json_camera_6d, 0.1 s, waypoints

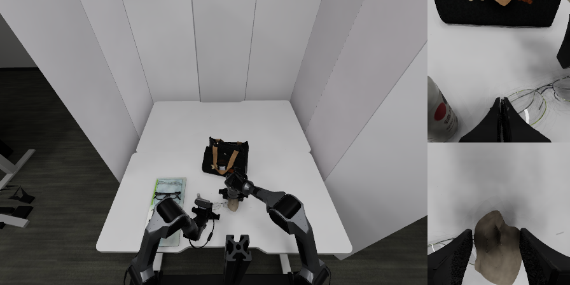R 102 290 998, 7 57 82, 98 11 -16, 52. L -15 331 1007, 34 -22 92, 94 18 -30, 0. Camera 973, -2 -69 -72
{"right": {"position": [0.102, 0.290, 0.998], "rotation": [0.178, -0.814, 0.553, 0.982, 0.109, -0.156], "gripper": 0.052}, "left": {"position": [-0.015, 0.331, 1.007], "rotation": [0.100, -0.958, -0.269, 0.936, 0.182, -0.301], "gripper": 0.000}}

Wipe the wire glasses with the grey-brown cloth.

{"right": {"position": [0.083, 0.299, 1.004], "rotation": [0.180, -0.810, 0.558, 0.982, 0.114, -0.151], "gripper": 0.042}, "left": {"position": [-0.017, 0.345, 1.012], "rotation": [0.120, -0.966, -0.230, 0.938, 0.186, -0.293], "gripper": 0.000}}
